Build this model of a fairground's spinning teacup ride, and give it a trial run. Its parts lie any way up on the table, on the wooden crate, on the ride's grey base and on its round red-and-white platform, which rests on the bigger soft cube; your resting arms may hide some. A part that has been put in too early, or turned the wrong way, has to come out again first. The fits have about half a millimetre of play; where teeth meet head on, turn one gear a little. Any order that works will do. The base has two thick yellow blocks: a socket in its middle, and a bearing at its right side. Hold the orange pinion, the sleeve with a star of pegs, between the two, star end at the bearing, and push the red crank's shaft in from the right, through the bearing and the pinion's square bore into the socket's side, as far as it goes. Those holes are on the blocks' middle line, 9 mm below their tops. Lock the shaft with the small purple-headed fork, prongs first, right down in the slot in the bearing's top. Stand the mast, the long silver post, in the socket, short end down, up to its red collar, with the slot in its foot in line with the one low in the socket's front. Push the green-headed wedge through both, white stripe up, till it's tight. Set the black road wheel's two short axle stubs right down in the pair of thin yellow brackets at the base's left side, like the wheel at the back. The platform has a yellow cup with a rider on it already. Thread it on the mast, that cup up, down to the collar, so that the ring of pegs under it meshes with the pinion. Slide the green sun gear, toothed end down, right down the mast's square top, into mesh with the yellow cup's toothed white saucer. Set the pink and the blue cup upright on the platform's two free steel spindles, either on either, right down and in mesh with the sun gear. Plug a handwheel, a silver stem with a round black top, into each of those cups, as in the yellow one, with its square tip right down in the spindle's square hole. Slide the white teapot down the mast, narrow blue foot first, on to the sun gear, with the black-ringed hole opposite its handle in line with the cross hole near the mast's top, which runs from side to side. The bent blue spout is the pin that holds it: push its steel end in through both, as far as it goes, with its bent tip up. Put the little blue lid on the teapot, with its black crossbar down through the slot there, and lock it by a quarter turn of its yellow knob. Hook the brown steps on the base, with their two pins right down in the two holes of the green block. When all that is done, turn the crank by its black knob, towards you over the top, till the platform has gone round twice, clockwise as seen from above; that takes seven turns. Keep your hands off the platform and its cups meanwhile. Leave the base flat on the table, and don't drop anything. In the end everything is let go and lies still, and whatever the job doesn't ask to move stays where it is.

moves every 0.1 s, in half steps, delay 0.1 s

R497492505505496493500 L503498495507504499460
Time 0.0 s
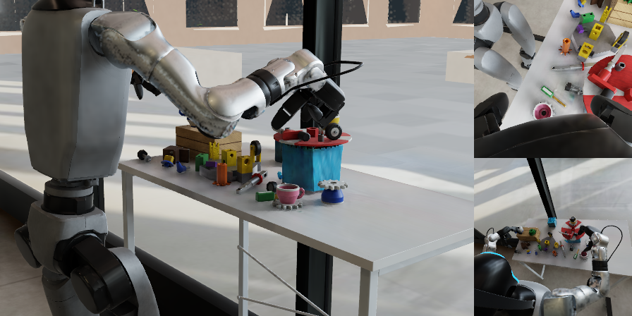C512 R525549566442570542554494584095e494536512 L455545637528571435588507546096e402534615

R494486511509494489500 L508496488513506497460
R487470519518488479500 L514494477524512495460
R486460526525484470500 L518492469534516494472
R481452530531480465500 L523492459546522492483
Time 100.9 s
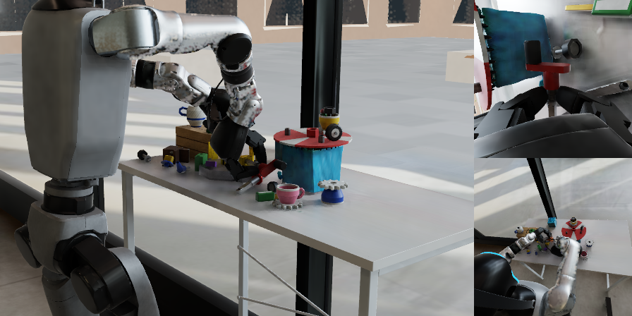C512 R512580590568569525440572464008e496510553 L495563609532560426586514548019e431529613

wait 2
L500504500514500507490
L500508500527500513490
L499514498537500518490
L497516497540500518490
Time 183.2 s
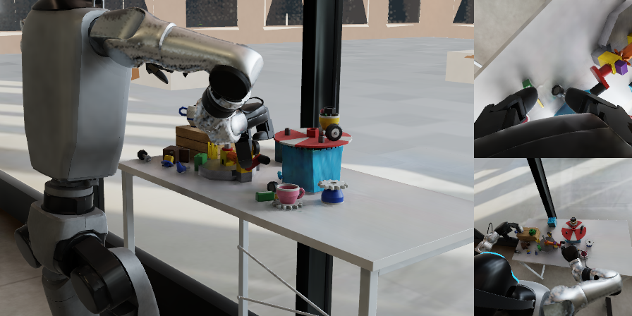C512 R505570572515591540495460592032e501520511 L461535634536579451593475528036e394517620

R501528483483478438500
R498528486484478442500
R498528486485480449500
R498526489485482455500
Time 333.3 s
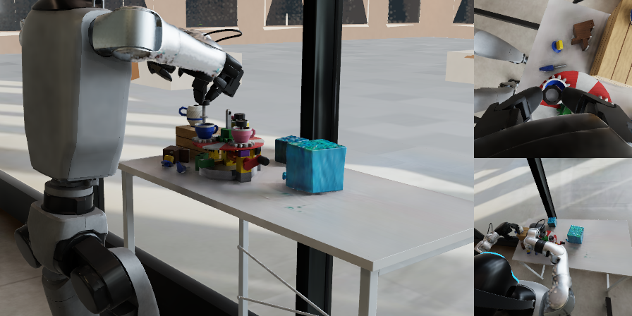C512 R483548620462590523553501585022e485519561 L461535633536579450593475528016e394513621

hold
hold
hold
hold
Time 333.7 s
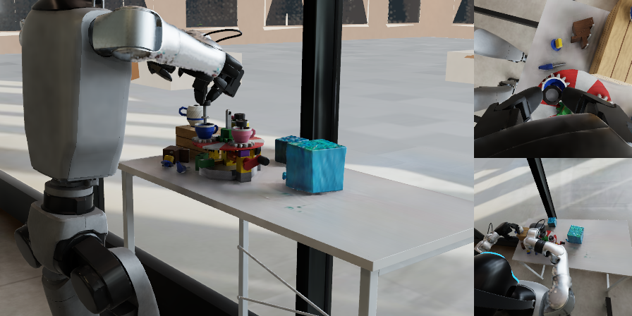C512 R483548620464590522554501584022e485519562 L461535633536579450593475528016e394513621

hold
R500506500
R497512500
R497512500
R499516498
R502518499
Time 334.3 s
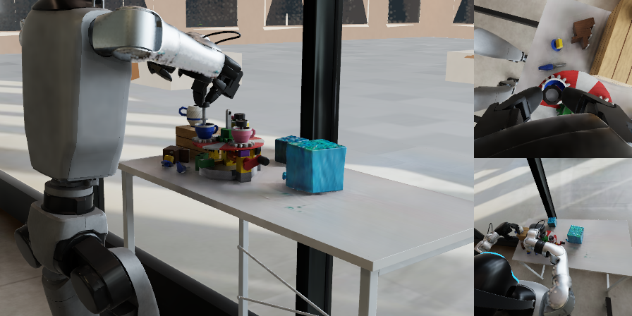C512 R483549620464590523553500585022e485520562 L461535633536579450593475528016e394513621

R500520500
R500518500
R500518500
R502516499
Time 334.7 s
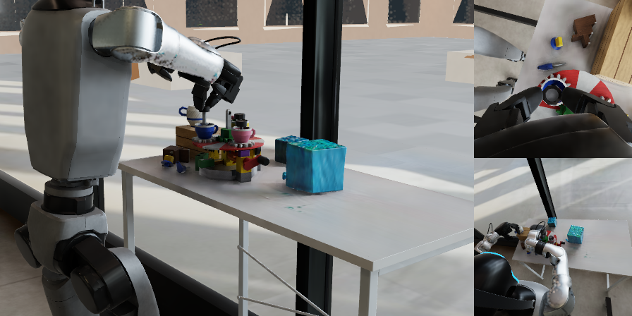C512 R483552620464591522553500585022e484521561 L461535633536579450593475528016e394513621

R500512500
R500510500
R500512500
R499512498
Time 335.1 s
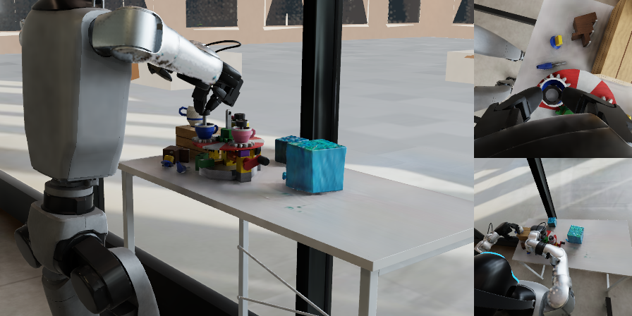C512 R483554620464591522553500585022e484522561 L461535633536579450593475528016e394513621

R499514498
R500516500
R500518500
R500514500
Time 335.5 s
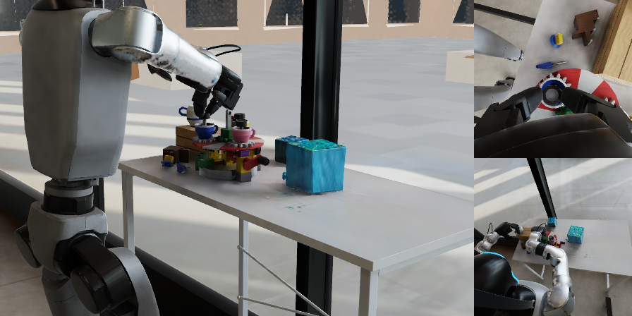C512 R483556620464591522553500585022e483524561 L461535633536579450593475528016e394513621

R500512500
R500508500
R500506500
hold
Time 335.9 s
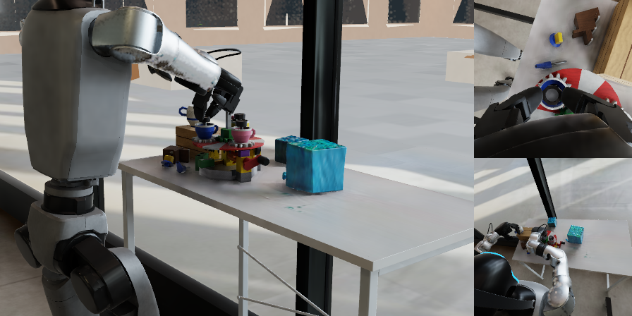C512 R483557620464591522553500585022e483525561 L461535633536579450593475528016e394513621

hold
hold
hold
hold
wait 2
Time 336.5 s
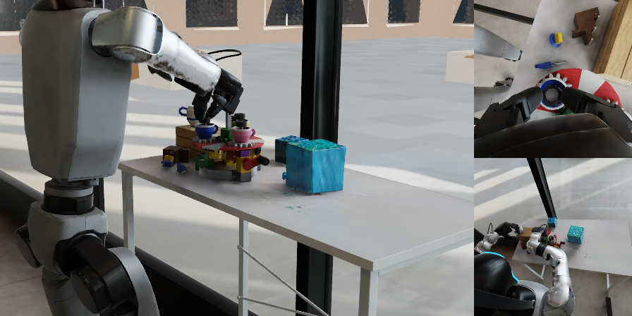C512 R483558620464590523553500585022e483525561 L461535633536579450593475528016e394513621

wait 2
R499500498501498502527
R499500498501500502527
R500500500500500500522
R498498501500500500514
R500498500500500500509
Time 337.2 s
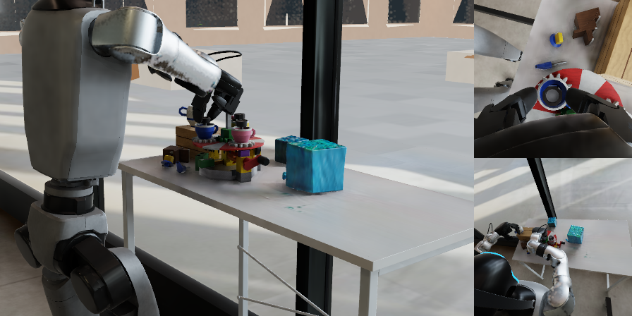C512 R483558620463590523553500585034e483525560 L461535633536579450593475528016e394513621

R500498500500500500507
R500498500500500500506
R500498500500500500505
R498498501500498500505
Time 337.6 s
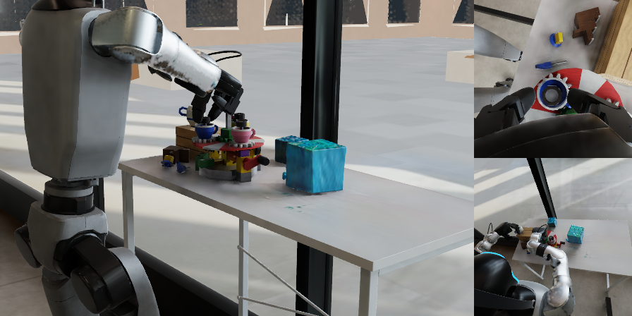C512 R483558620463590523554501584038e483525560 L461535633536579450593475528016e394513621

hold
hold
hold
hold
R506488498 L505498514500492497540
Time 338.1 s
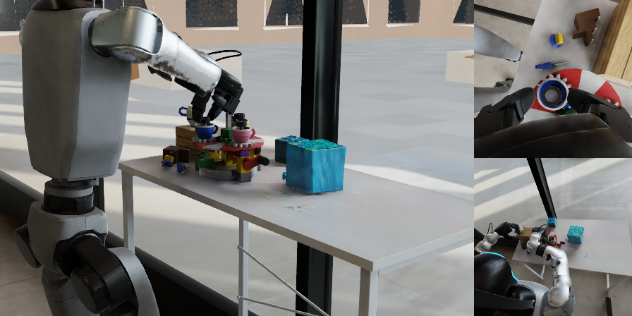C512 R483558620463590523553500585038e483525560 L461535633536579450593475528016e394513621

R512476495 L508494527498484494540
R515464492 L512492550493472492540
R512460487 L517488565491464489532
R512458474501496504500 L519494582485450489524
